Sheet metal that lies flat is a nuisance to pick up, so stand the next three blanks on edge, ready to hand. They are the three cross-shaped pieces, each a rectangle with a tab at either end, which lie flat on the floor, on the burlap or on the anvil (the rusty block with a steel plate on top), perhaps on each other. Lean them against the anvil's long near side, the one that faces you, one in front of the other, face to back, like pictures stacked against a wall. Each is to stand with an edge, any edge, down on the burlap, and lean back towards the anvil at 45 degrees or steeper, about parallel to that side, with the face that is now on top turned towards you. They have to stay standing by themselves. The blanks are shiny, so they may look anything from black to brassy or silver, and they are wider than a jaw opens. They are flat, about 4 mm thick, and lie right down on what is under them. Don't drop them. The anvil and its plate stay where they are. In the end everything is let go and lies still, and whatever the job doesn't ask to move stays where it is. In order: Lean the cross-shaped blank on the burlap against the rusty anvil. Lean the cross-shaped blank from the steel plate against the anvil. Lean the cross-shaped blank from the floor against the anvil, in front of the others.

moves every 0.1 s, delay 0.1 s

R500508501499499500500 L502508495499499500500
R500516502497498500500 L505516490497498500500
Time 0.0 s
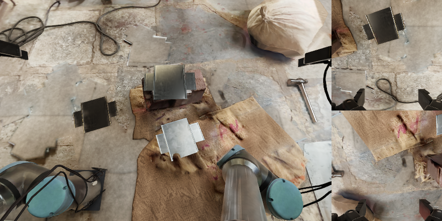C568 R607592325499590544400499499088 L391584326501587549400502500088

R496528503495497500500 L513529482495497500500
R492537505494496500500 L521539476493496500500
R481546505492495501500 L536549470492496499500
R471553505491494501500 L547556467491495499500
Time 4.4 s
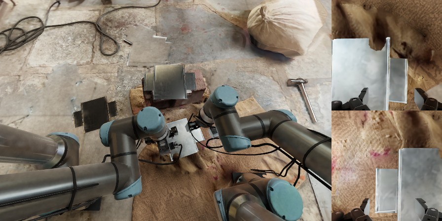C568 R536682300491600497405490470078 L495682287510600503405510469078

R502532495 L500532495
R501527497 L499527497
R501518498 L499518499
R501511499 L499511499
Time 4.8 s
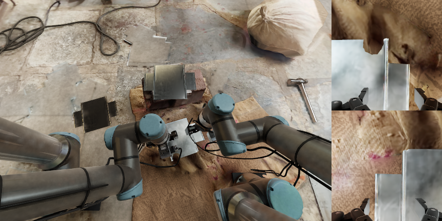C568 R536690298491600497405490470078 L496689285510600503405510469078

R501506499 L499506500
R501503499 L500503500
R501502499
hold
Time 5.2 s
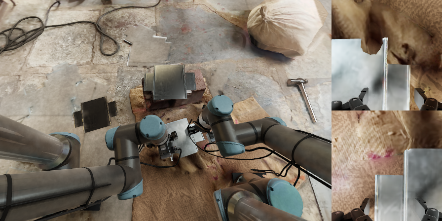C568 R536691298491600497405490470078 L496691285510600502405510469078

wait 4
R500501500 L500501499
R499502500 L500502500
R499502500 L499502500
L499502500
hold
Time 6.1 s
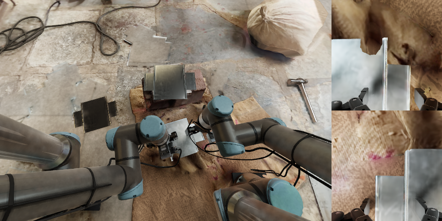C568 R537692298491600497405490470078 L496692285509600503405510470078

hold
R500502500 L500502500
R500503500 L500503500
R500502500 L500503500
hold
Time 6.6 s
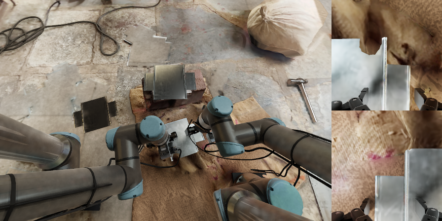C568 R537693298491600497405490470078 L495693285509600503405510470078

hold
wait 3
R500496498
R501491496
R501487494
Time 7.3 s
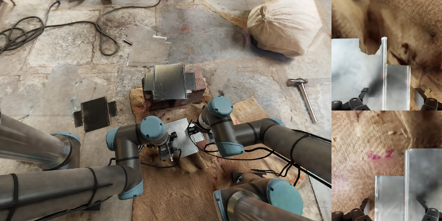C568 R536693298491600497405490470078 L495693285509600503405510470078

R501482494
R501485496
R500490498 L500501500
R500495500 L500502500
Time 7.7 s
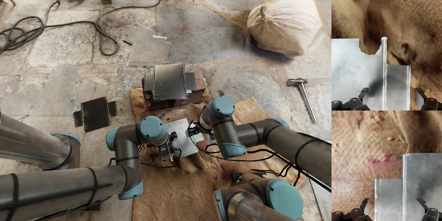C568 R537690296491600496405490470078 L495693285509600503405510470078

L500502500
L500502500
hold
hold
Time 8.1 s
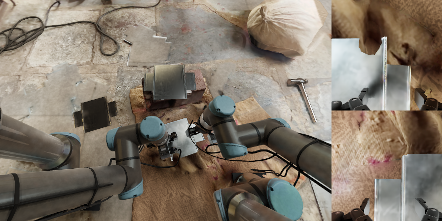C568 R537689296491600497405490470078 L496693285510600503405510469078

R500500501
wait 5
R500502500
R500502499 L500500500
R500502499
R500502499
hold
hold
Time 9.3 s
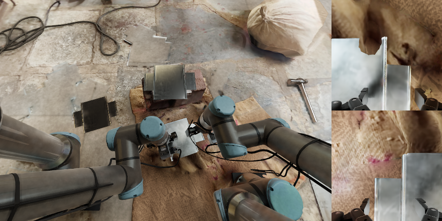C568 R537689297491600497405490470078 L496693285510600503405510469078

hold
R500501500
hold
hold
hold
hold
L500499500
R500501500
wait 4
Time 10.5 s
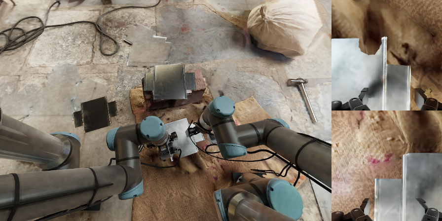C568 R537690296491600497405490470078 L496693285509600503405510469078

hold
R500501500
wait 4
R500502500 L500501500
R500503500 L500502500
R500503500 L500502500
L500502500
L499502500
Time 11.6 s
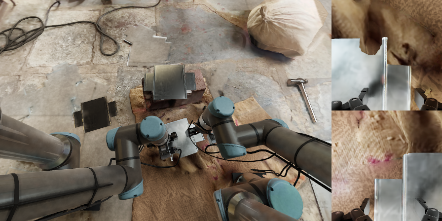C568 R537691296491600497405490470078 L496693285510600503405510469078

L499502500
hold
hold
hold
hold
hold
R500501500 L499500500
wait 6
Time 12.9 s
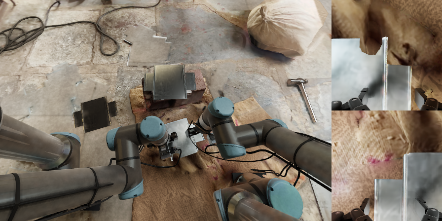C568 R537691296491600497405490470078 L496693285510599503405510469078

R500501500
hold
hold
hold
hold
hold
R500501500
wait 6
R500501500
hold
hold
hold
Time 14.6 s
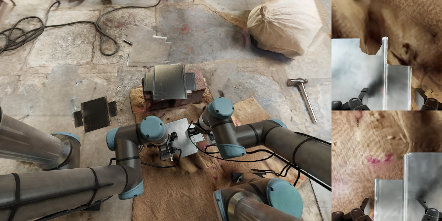C568 R537692296491600497405490470078 L496693285510599503405510469078

hold
hold
R500501500
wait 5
R499500502
R499500504
R498500505
R498500506
R498500505
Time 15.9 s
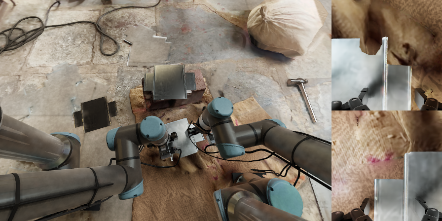C568 R537693297491600496405490470078 L496693285510599503405510469078

R499500503
R500500500 L500500500
hold
L500499500
L500498500
L500497500
L500496499
L500496499
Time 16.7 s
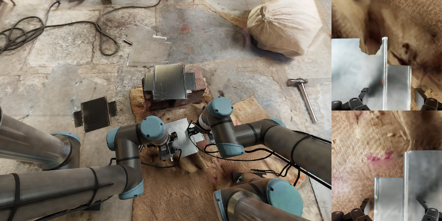C568 R536693297491600497405490470078 L496693285509600503405510469078

L500497500
L501499500
hold
hold
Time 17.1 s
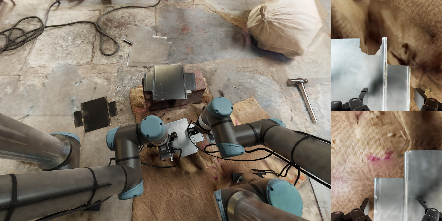C568 R536693297491600497405490470078 L496693285509600503405510469078

hold
hold
L500501500
hold
hold
hold
hold
hold
hold
L499501500
L500501500
hold
hold
hold
L500501500
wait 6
R499500500 L501500500
R498500499 L503500500
R497500499 L504500501
R497500499 L504500501
R497500499 L504500501
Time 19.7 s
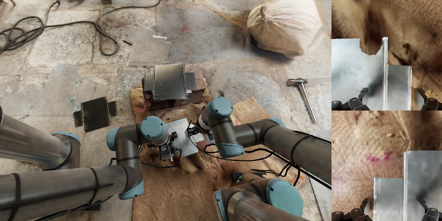C568 R536693297491599497405490470078 L496693285509600503405510469078

R497500499 L503500501
R497500500 L503500501
R497500500 L503500501
R497500500 L503500501
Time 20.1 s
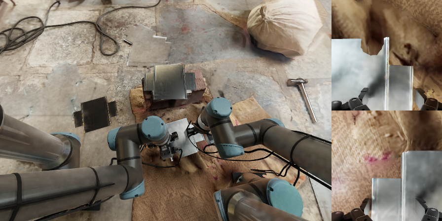C568 R535693297491599497405490470078 L497693285509600503405510469078

R497500499 L503500501
R497500499 L502500501
R497500499 L502500501
R497501500
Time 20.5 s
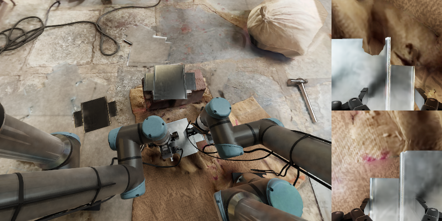C568 R535693297491599497405490470078 L497693285509600503405510469078

R498500500 L502499500
R498499500 L502498500
R498497500 L502496500
R498495499 L502494501
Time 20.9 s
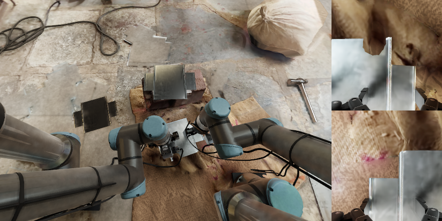C568 R534693297491600497405490470078 L497693285509600503405510469078

R498492499 L502491501
R498489499 L503488501
R498491499 L503490501
R498493499 L504492501
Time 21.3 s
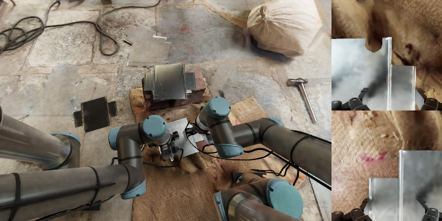C568 R534691296491600497405490470078 L497692285509600502405509469078

R498496499 L504494501
R498498499 L504495501
R498499500 L504496501
R498499500 L504496501
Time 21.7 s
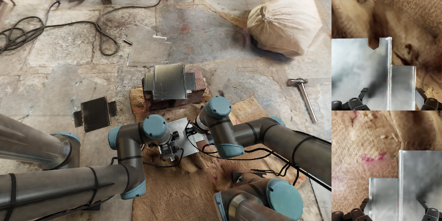C568 R534690296491600497405490470078 L497691285508600502405509469078

R498499500 L504496501
R498499499 L504496501
R498500499 L504496501
R498500499 L504497501
R498500499 L504497501
L504497501
R496495502504501502500 L501492505505501500500
R493491504508501503500 L499488509509502501500
R490485507514502505500 L495481514515503503500
R487481509518503506500 L491477517519504504500
R485478511522504507500 L489474520522504505500
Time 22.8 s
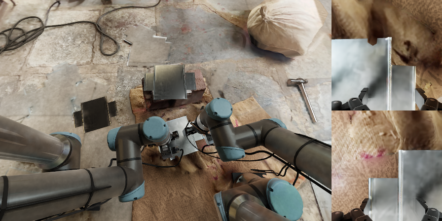C568 R533688298489599503405491471078 L496689287507599508405509471078

R484476513524504508500 L487472522524504505500
R483475514525504508500 L487472523526505505500
R483475514526504507500 L487472523526505505500
R483476515526504507500 L486473524527505505500
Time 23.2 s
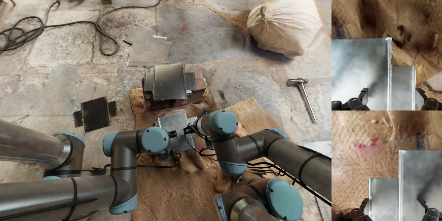C568 R530683301484596523404491472078 L492684292502596527403509476078

R483477515526504507500 L486474524527505505500
R483479516526504507500 L486475524527504505500
R483481516526504507500 L486477525527504505500
R483483517527503507500 L486479525527504505500
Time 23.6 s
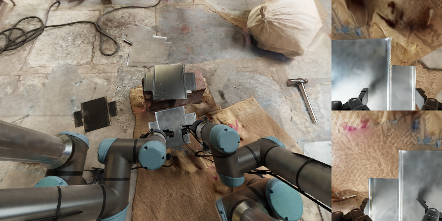C568 R526677306481588544404492474078 L488678298499588548402508482078

R483485518527503506500 L486481526527504505500
R483487518526502506500 L487483526527503505500
R483489519526502506500 L487485526527503504500
R484492518524502505500 L488488524525502504500
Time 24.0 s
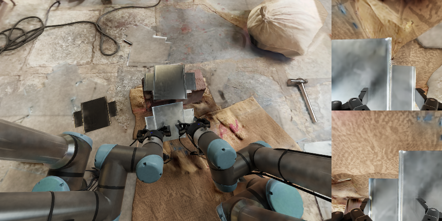C568 R522673311478574563403493475078 L484674304496575566401506487078

R484494518523501505500 L489490523524502503500
R486497516520501504500 L490493521521502503500
R487498516519501504500 L491494519519502503500
R488499514516500503500 L493496517516502502500
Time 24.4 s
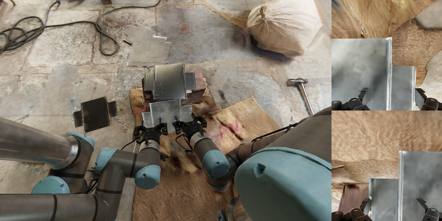C568 R519672315477560577403494475078 L481672309494560580401505489078

R490500512514500503500 L494497515514501502500
R492501508510500502500 L497498510510501501500
R494501505506499501500 L499498507507501500500
R496501502503499501500 L501498503504501500500
